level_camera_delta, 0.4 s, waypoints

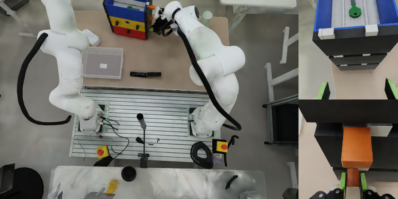R 13 1053 739, -75 64 17, 22 0 97, 20. L -330 885 863, 66 74 -14, -21 0 -98, 82. Camera 1164, 0 98 22, 100 0 0

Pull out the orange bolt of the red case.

R512500497500499500480 L500500500500500500500
